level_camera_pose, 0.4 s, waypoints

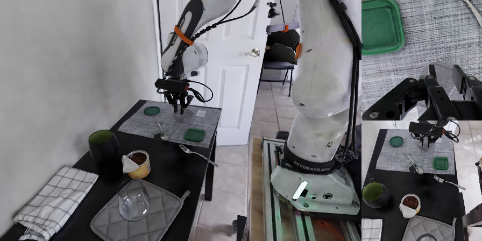R -25 478 831, -3 100 1, -89 -3 46, 26. Camera 559, -2 54 84, 100 4 0
R494619458497600501411497546026

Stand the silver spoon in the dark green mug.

R482623458500597476402505518025
